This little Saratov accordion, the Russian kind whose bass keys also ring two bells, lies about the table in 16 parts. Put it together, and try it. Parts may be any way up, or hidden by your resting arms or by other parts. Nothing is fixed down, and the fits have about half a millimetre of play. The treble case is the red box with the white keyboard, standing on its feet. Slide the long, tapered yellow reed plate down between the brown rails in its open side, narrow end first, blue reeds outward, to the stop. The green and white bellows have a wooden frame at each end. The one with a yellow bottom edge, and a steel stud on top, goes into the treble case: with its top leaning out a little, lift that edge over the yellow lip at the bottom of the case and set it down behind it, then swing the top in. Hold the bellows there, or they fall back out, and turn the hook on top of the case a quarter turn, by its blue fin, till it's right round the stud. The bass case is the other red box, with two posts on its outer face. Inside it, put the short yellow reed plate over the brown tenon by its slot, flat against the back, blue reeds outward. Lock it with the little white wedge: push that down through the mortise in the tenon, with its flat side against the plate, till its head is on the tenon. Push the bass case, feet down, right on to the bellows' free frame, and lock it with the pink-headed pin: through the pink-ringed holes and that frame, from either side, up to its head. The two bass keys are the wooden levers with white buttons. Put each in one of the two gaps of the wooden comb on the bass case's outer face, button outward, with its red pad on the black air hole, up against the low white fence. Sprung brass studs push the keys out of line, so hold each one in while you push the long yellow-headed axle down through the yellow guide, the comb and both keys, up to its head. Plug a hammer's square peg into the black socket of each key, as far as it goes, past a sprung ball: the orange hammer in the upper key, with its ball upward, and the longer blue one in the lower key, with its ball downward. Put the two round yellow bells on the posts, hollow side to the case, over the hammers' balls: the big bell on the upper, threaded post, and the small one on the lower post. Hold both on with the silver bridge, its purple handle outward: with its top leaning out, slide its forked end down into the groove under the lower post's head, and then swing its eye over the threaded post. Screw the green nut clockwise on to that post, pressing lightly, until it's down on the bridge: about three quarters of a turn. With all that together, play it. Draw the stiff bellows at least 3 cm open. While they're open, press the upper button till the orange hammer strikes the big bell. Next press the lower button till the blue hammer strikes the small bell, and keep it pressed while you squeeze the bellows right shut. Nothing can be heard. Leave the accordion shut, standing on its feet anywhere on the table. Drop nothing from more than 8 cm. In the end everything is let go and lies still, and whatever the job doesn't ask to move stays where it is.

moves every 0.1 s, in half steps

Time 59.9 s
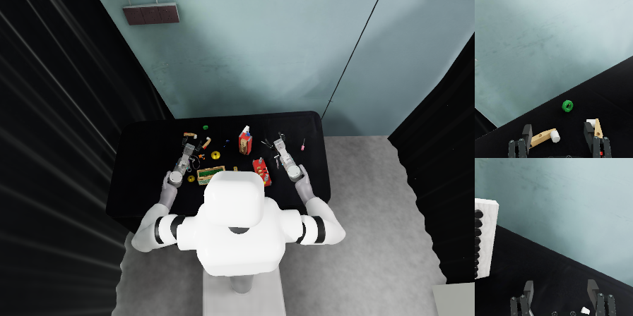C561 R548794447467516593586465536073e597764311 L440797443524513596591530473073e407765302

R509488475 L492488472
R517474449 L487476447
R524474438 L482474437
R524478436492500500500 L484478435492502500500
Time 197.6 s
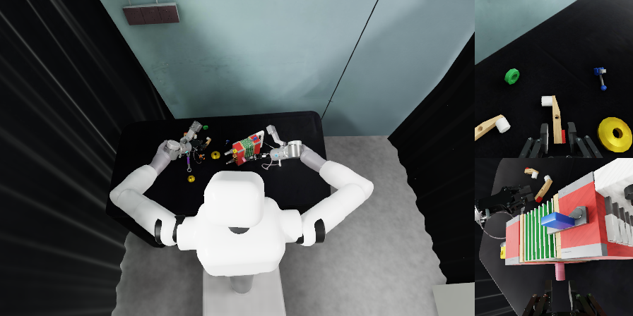C561 R514793410423562516563570533022e612723341 L452810444545568557579500438029e393734338

L509524513
L511524509
L507518510
L507516510
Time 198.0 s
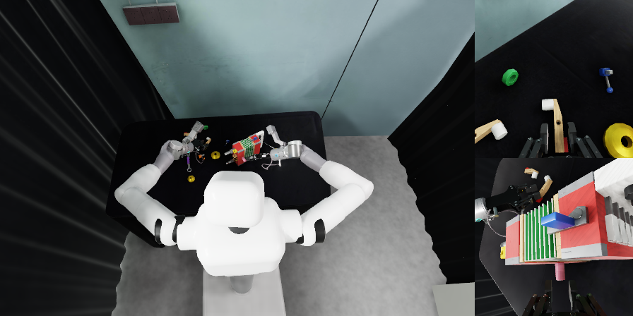C561 R514793410423562516563570533022e612723341 L453814446545569557579500439029e396736340

L508512508
L506512506
L506512508
L506512508
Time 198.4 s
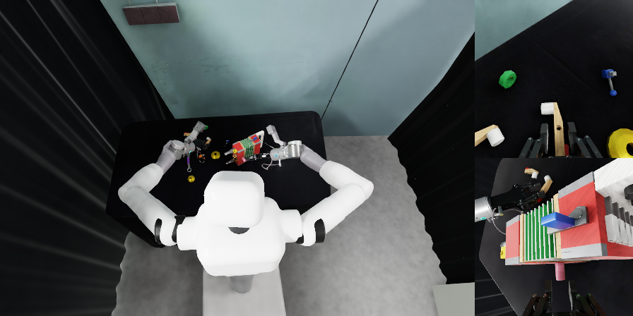C561 R514793410423562516563570533022e612723341 L455816448545569557579500439029e399737342

L506508506
L502504502498500500486
L500502500498500500486
L500500500500500500491
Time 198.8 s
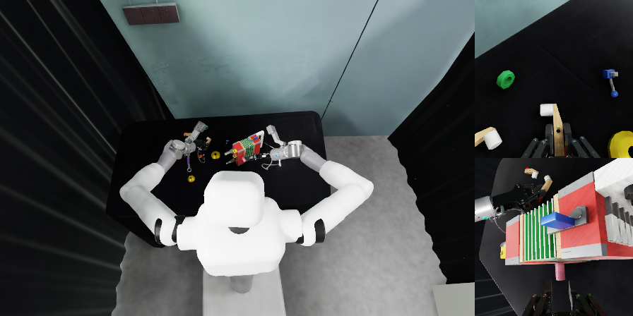C561 R514793410423562516563570533022e612723341 L455817448545569557579500439017e400737343

hold
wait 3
L500502500
L498504500
L498504500500500500485
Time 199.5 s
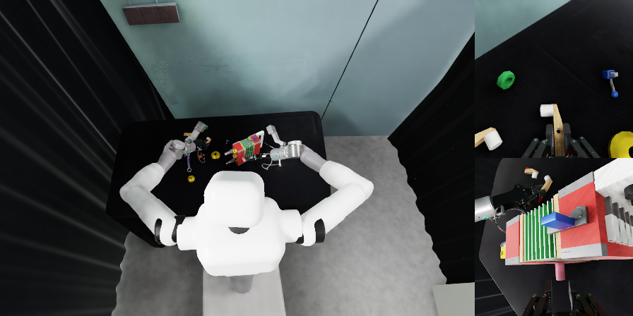C561 R514793410423562516563570533022e612723341 L455817449545569557579500439015e400737343

L500504500500500500485
L502502500500500500489
L502502500500500500489
L500502498500500500489
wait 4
R523494483500500500509 L500482498498498498490
R546486465500500500509 L502462498498498496490
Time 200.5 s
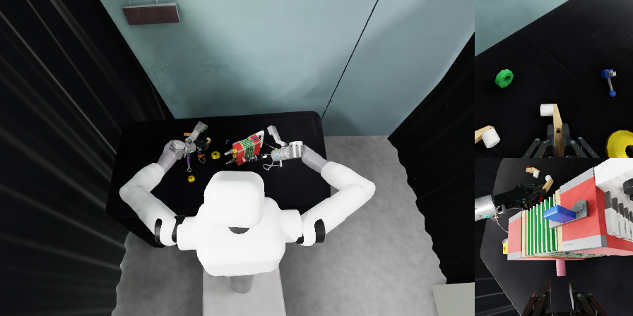C561 R517792408423561516563570534027e614722339 L456816447545569556579498439012e399737342

R562484458500500500506 L500444504502498494490
R538494472 L498458508
R538494472 L508462498501496488490
R546486459 L519456487497492478490
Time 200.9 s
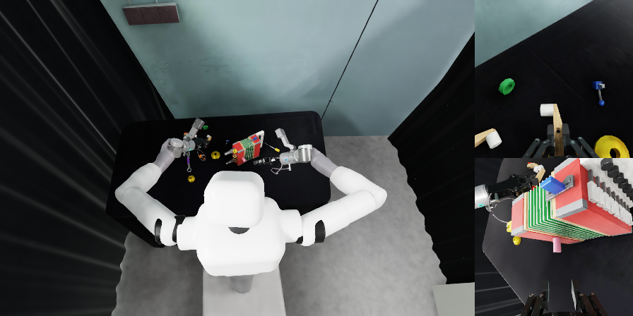C561 R526789402422561516562570535030e619718331 L458808447549566557580492441012e396735340

R560482456 L521450485497492476490
R536492472 L512468491499494486490
R533490474 L521466485499496486490
R538484464500502502500 L534456472497494480490
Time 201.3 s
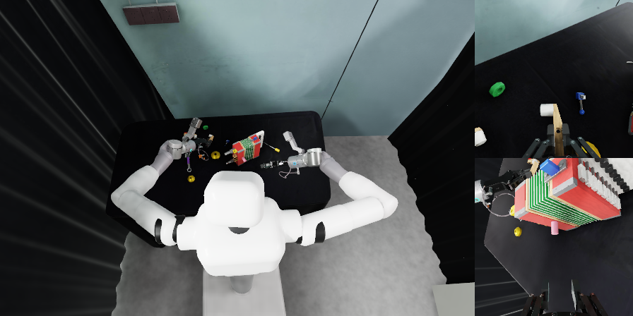C561 R533786396422561516562570534030e623714323 L461802444553562558581482444012e393735336

R550480461 L542446467497494478490
R534488472498502502500 L527462476499496486490
R523492481499504510500 L529464476499498488490
R521492481499508518500 L536458472497496484490
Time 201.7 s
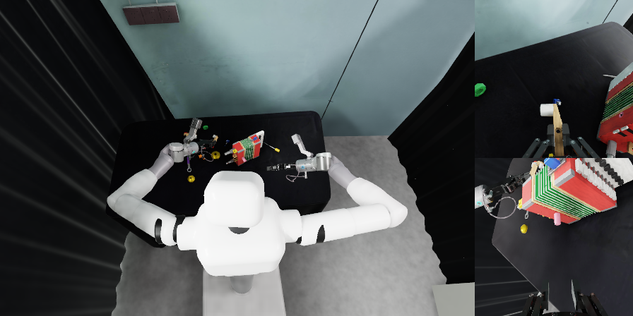C561 R540782390419556518559574533030e626710314 L469794437559556558580469448012e390735332

R527494478499510520500 L546450467497496482490
R519498483499508514500 L531464476499498488490
R517498485499508512500 L533464476499498488490
R517490483501508518500 L540460472497496484490
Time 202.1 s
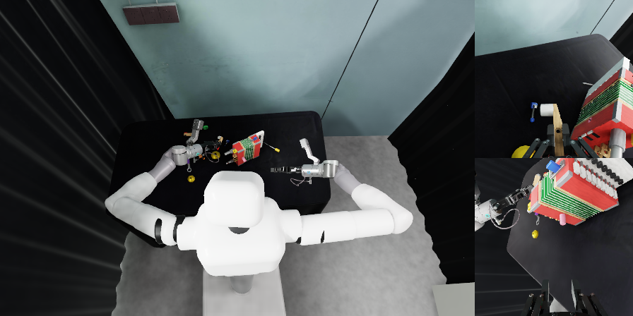C561 R543780388415547522552580531030e627708309 L476788431562552559578462451012e389736329

R521492481499510520500 L550452465497498482490e499514482
R517500487499508512500 L533466476499500488490e499512486
R517498487499508512500 L535468476499498488490
R517492487499508520500 L542462471497496484490
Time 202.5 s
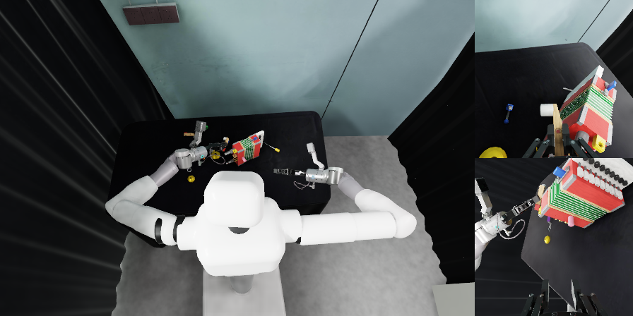C561 R547776385410534528542586529030e628706306 L485780424567546559574451453012e389738326

R521494485499510520500 L552454465497500482490
R515500489499508512500 L533468476497500488490
R513498487499508514500 L535468478497498488490
R513492487499508518500 L544462473497498486490
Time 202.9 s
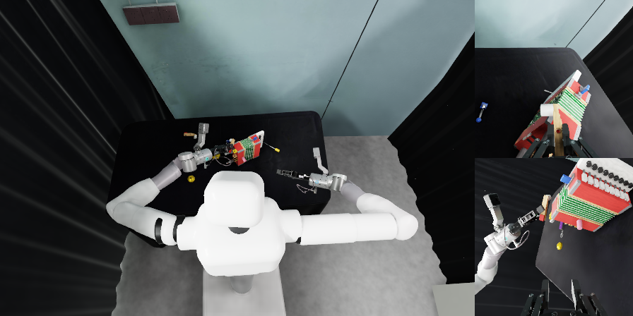C561 R549774382408522533532591528030e628706304 L493774418570541558569443456012e389739325

R517496485499510518500 L558456466497500482490
R513498491499508514500 L541468478497500486490
R511500489499506514500 L541470478497500486490
R510494491499508518500 L551464475495498482490
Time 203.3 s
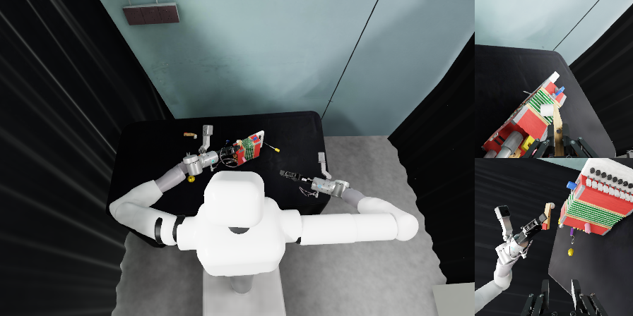C561 R552772381408510538522594527030e628706304 L503768413574535557563435458012e391742325

R509494487499510520500 L562458468495500480490
R505498490499506514500 L543470479497500486490
R506500492499506514500 L543472483495500484490
R506494494499510520500 L555470483491500479490
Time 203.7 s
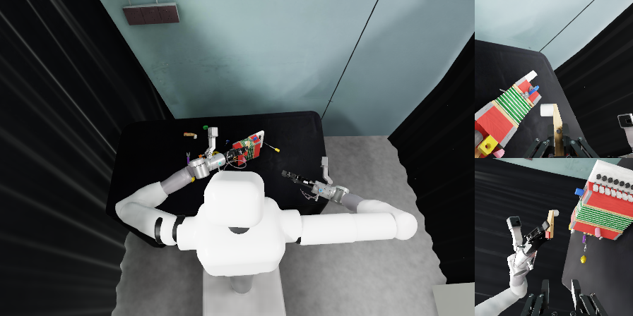C561 R553770380409500542513596527030e628707304 L511763409577530557557427461012e394745326

R505496490499510522500 L567464476491502477490
R501502490499504512500 L541476486495500484490e526528502
R502500492499506516500 L546482499493500478490e536534504
R506488494500512528500 L561486508486500469490
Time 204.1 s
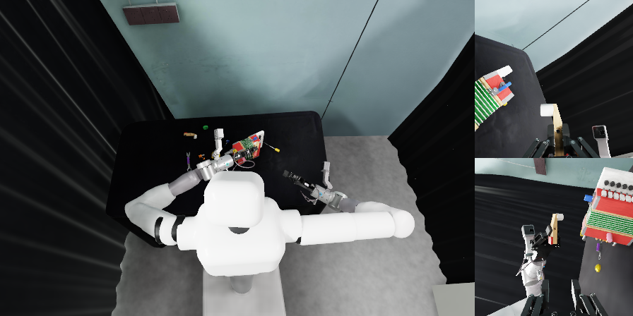C561 R555767378414485549498596527030e628709306 L524758406582520554542416467012e401752328

R502498492497508520500 L543490507491502479490
R498500492499508520500 L512496505498500494490
R500492496502514528500 L500496506
R492496494498514532500 L500494504
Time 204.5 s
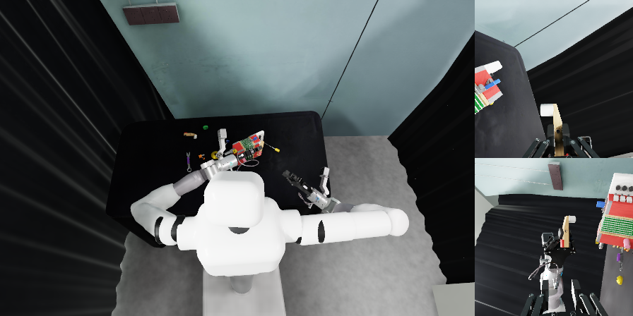C561 R554765378421470554484594529030e627716307 L527758406583517553537412469012e404755329

R494496496498516536500 L500494504
R494496498498518540500e477602423 L500494504
R496496500499522544500e467610418 L500494504
R479500515498518530500e464594438
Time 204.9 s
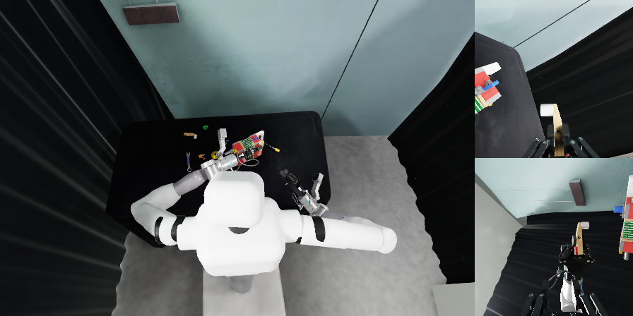C561 R551763379436453561465588531030e623732298 L527757406583516553537412469012e404755329

R456506529497508510500
R442496538
R463492524
R463498526e471546488
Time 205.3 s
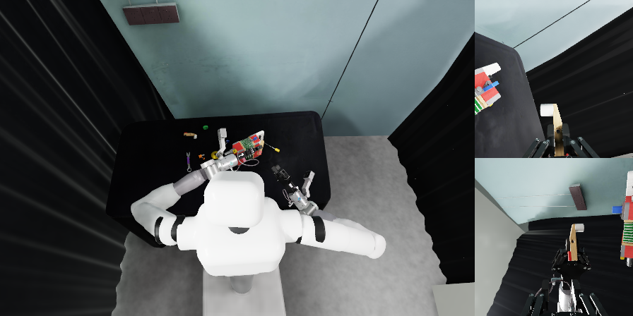C561 R542763384438452562464588531030e618741295 L527757407583516553537412469012e405755329

R454510533e463558490
R456508535
R464506528
R471496524
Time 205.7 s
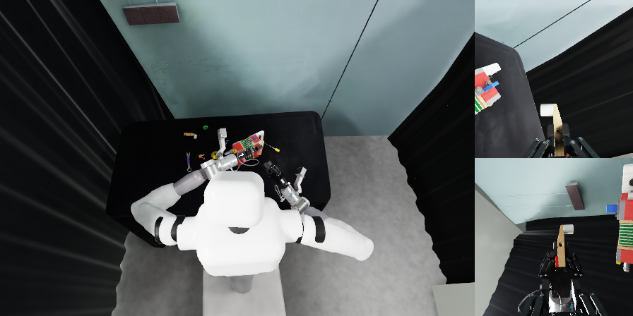C561 R534764390438452562463588531030e613750295 L527757407583516553537412469012e405755329

R479490519
R483488517
R487488515e488514497
R489490513e488514495
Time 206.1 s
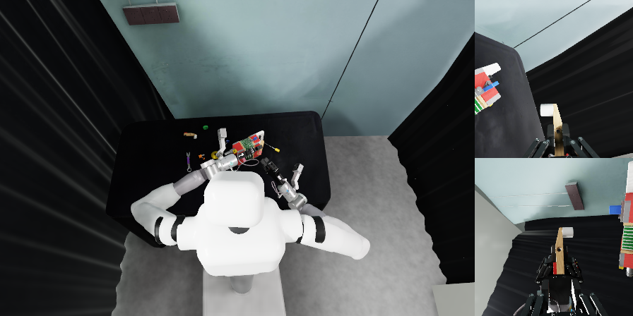C561 R531763393438452562464588531030e611752296 L527757407583516553537412469012e405755329

R492492508
R490494507
R490492509
R491492511
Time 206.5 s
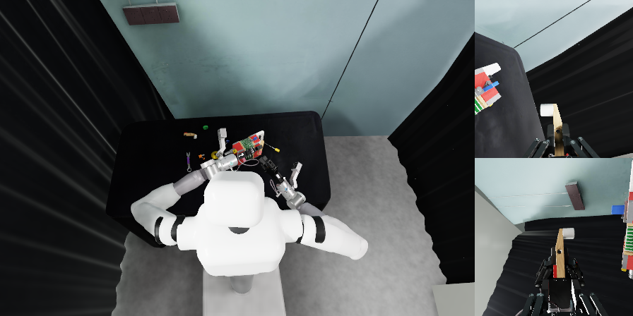C561 R529761395438452562463588531030e610753296 L527757407583516553537412469012e405755329

R496496506
hold
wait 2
R494494508
R489490515502502502500
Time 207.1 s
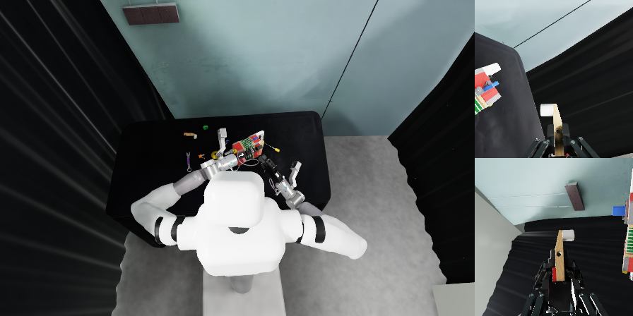C561 R528761396438452562464588531030e609754297 L527757407583516553537412469012e405755329

R489486515
R491492513
R493494510
R491494511
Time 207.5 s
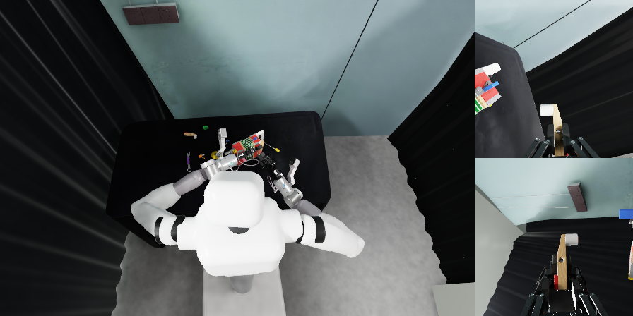C561 R526758399439451562463587533030e608756298 L527757407583516553537412469012e405755329

R491492511
R490492509
R494496504500502502470
R498500502500502502470
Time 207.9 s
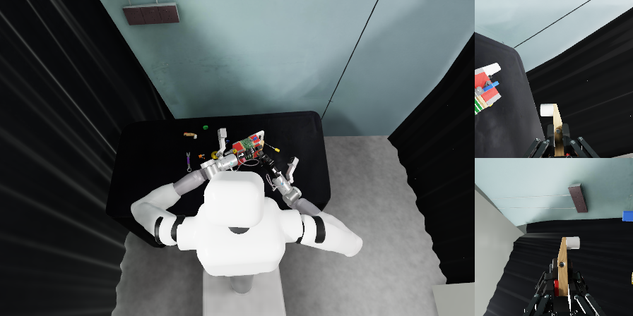C561 R525757400440450562463587533017e607757299 L527757407583516553537412469012e405755329

R498502500500500500482
R500500498500500500484
R500500498500500500484
R500502498500500500484
R500500498
R500500498
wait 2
L500500500500500500514
L498500500500500500508
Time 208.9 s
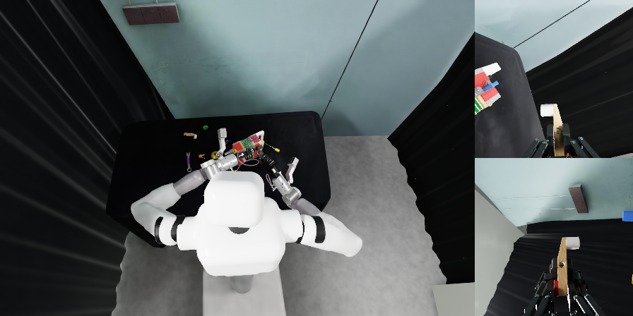C561 R525757400440450563463587533017e607757299 L527757407583516553537412469017e404755329

L498500500500500500506
L500500498
L500502498
hold
L483498489
L467494478
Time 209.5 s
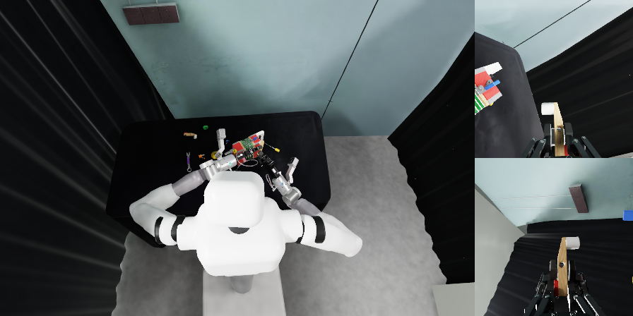C561 R525757400440450562463587533017e607757299 L525757405583516553537412469020e403754328

L458492474
L458492472
R514496501507506488490 L475496483511508509510
R528492502514514473490 L490500493521514521510
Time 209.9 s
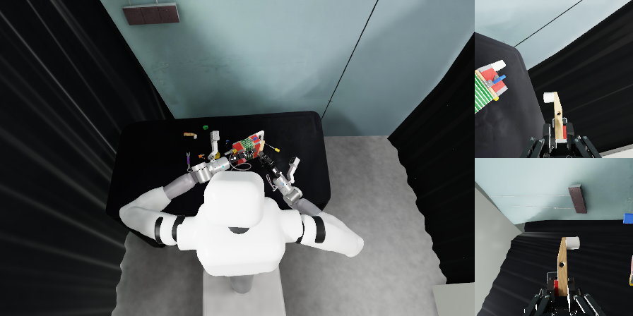C561 R526757400439452563470588537017e608755299 L519756401584517551540416463026e396750324

R534488504516516469490 L492498500528516524507
R532488502516516469490 L490496503527518522500
R530488504516516469490 L486496505525516523500
R526486504518514469490 L484496505526516525500
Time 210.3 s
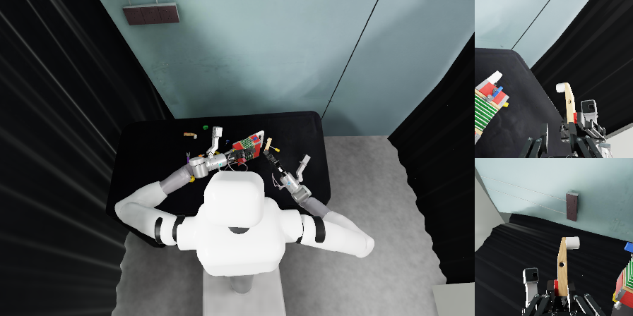C561 R533755401436459565495586550017e614748297 L517755401587523544547433443030e393744327

R524486505518512467490 L482494501526518525500
R524488505516512467490 L478492503526516525500
R520486505518512467490 L476492505526516525500
R518486505518512467490 L476492503525516523500
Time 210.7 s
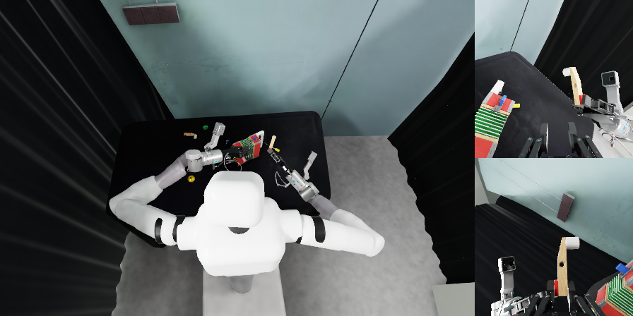C561 R537753402432467566521577560017e619740297 L513753401588530538548453426030e390738329

R516486507518510467490 L472492506527516522500
R514486505518508467490 L470492504526516525500
R512486507518508467490 L470490504526516525500
R510486507518508467490 L470488504527518522500
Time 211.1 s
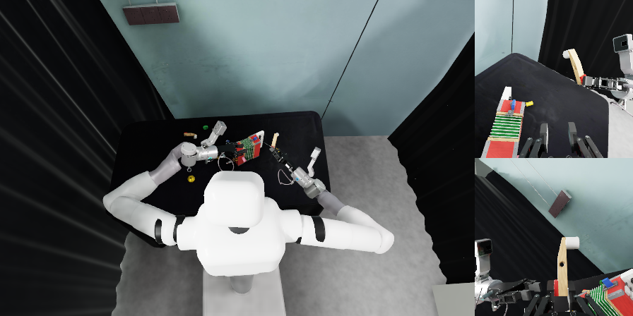C561 R539751403430475567540564566017e623732298 L508752401587537534545474414030e387733329

R508486508518506467490 L468488506525516523500
R506486508518504467490 L466490506526514525500
R504486508518504467490 L468488504526516525500
R503484510518504467490 L468488502526518525500
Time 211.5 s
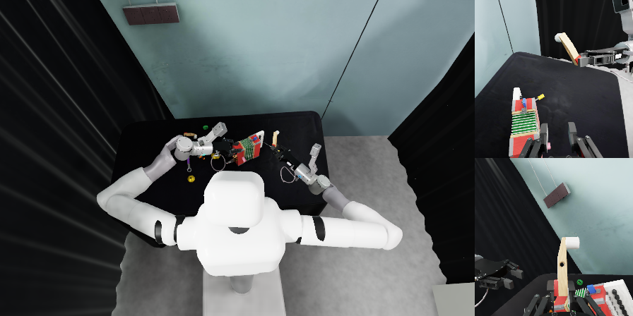C561 R541750405427486567558540571017e626723300 L501750402583547530534501406030e385726330

R501482510518502467490 L468486506525516523500
R499482510520502465490 L466488506525516523500
R499482510520502465490 L468488504527516522500
R497482510518500467490 L468488506527516522500
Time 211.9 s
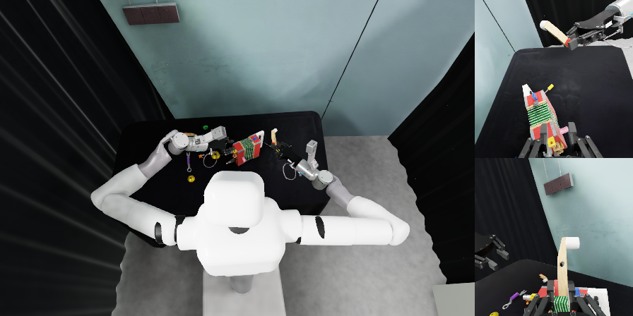C561 R541748407426496567566514574017e627715302 L494747403578554530520525405030e383720329

R495482510520498467490 L472488504525516523500
R493484510520498467490 L474488504525516523500
R493484510518496467490 L474488502526518525500
R491484511518496467490 L476490501526518525500
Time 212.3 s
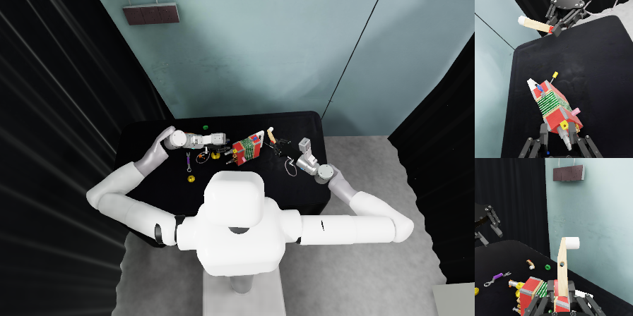C561 R540746409425507565564488576017e628710303 L488746403572562532502544410030e382715328

R489482513520496467490 L478488501525516523500
R487482511520494467490 L480490499525516523500
R487482513520492469490 L482492501527518522500
R485484513518492469490 L484494501525518523500
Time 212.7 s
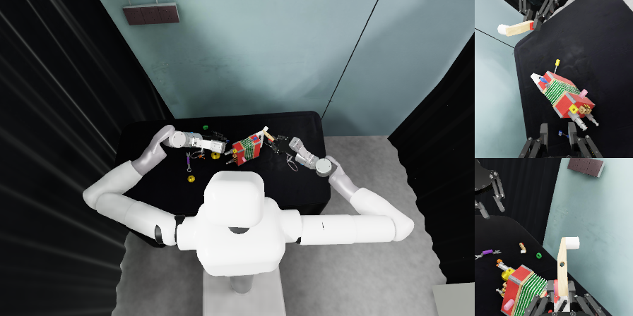C561 R537745411425518563554462575017e628710304 L484744404565567535482559421030e381712328

R483482513518492469490 L488496499525516523500
R481480511520490469490 L490494499525516523500
R479480511520488471490 L494496498525518523500
R477482509520488471490 L496498500525518523500e502502504
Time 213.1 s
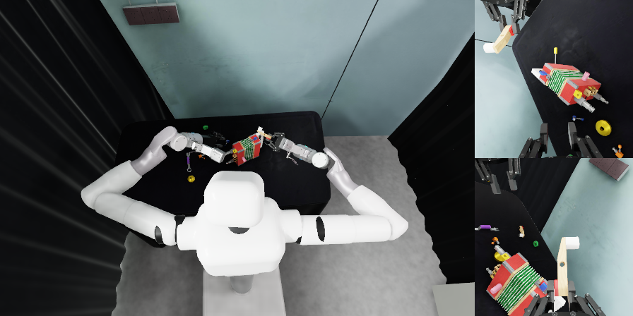C561 R535744412426527561539444573017e627715305 L482743404559570541465568435030e380710327

R477484511518488473490 L500500498513510513500e502506504
R475486510518486471490 L506500496
R473484510518484471490
R473484510518484473490
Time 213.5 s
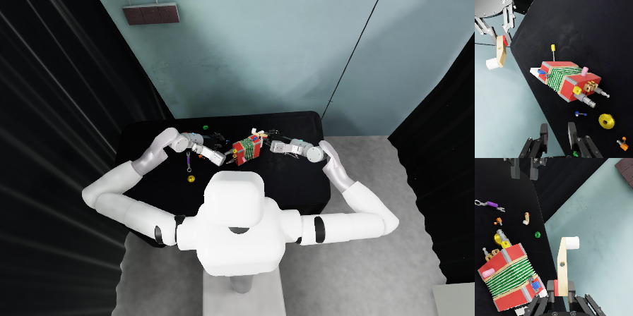C561 R531744414427537558516428567017e625722310 L481743404557571542459569440030e381711328

R473486512518484473490
R471490510518484473490
R469488510518482473490
R468490508518480473490
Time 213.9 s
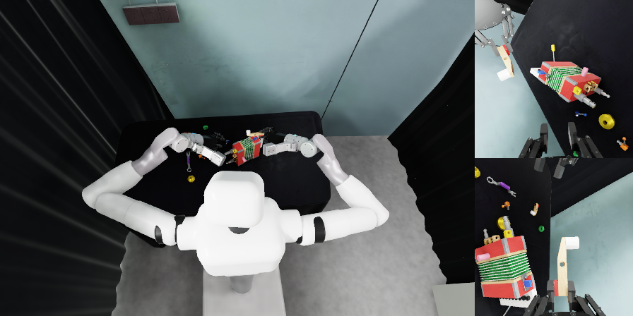C561 R525743416430547554489418556017e621728319 L482743404557571542458569440030e381711328

R466488508519480475490
R466492508519480475490
R464494506518478473490
R462494504517476475490
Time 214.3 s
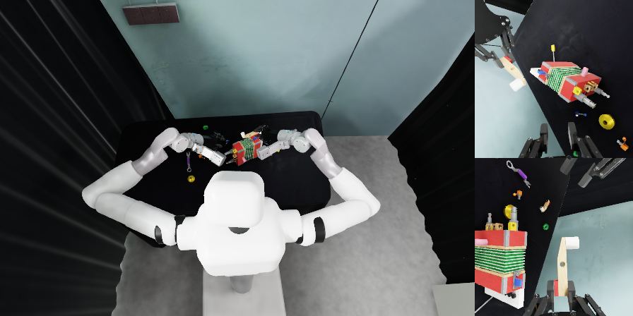C561 R520743418433555550464417542017e617730328 L482743404557571542458569440030e381711328

R462494504517476475490
R462496506519476475490
R460496504519474477490
R462498504517474477490
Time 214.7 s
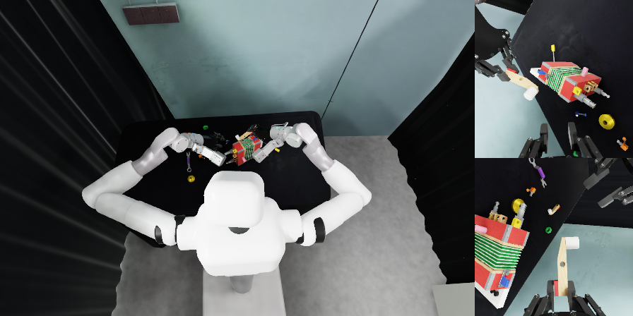C561 R513744419435561546443421524017e612730337 L482743404557571542458569440030e381711328

R462500502517476475490
R460500502517474477490
R458502501517472477490
R460504502517474477490
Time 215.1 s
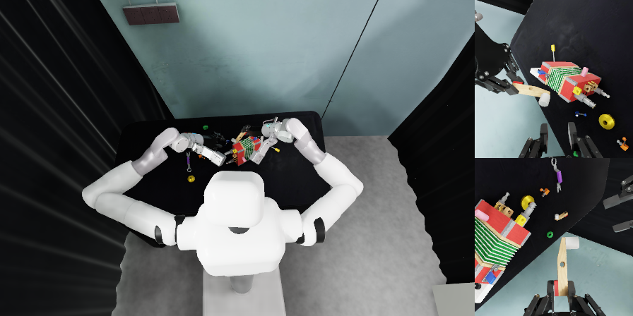C561 R506745419439567542427432503017e606729345 L482743404557571542458569440030e381711328

R466502498513480483490e482476531 L508508506
R476500497507486490490e493474518 L515516511
R488498501506490492490 L515520511
R490498503506492496490 L511518509
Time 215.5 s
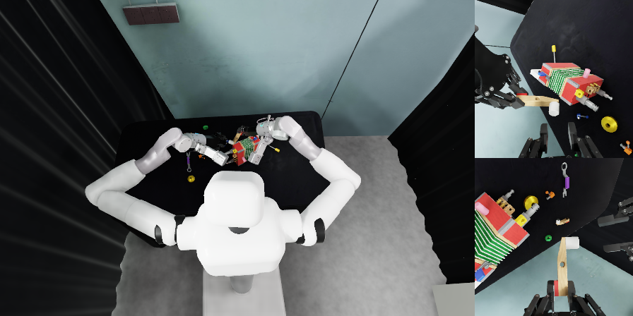C561 R503745419440569540422437493017e604725349 L484745405557570542458569441030e382712330

R488500501504494496490 L508516508
R490500499502494496490 L506514506
R490498499504494496490e498482508 L506512506
R490500501504494496490e500480508 L506512508
